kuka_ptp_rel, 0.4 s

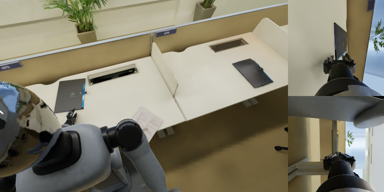R joints -127 74 22 67 -78 -2 85, 27 -273 2, 100 8 1, -1 -1 100, 4. L joints 90 -69 -14 -106 -104 -9 -15, 468 138 33, 87 -21 -44, 42 -10 90, 45. Camera -171 -217 1066, 49 -19 -85, -33 -94 1

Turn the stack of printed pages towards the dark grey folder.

R: PTP_REL {A1 -0.39, A2 3.38, A3 0.38, A4 -0.63, A5 1.57, A6 -1.65, A7 1.02}
R: GRIP(0.1)
L: GRIP(45.5)
